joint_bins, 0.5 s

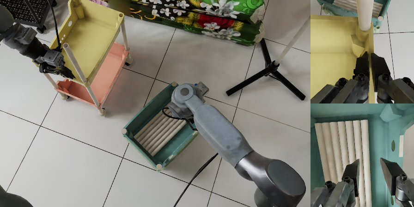R joints 1 80 -60 65 149 -7 74, 521 12 177, 9 -4 -100, -40 -92 0, 31. L joints 126 29 -51 -61 -66 -32 74, 454 416 380, -1 -62 -78, -100 2 0, 5. Camera 161 -5 1334, 31 12 -94, 37 -93 0

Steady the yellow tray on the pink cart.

115 144 133 79 126 97 110 59 128 128 128 128 128 128 128 0
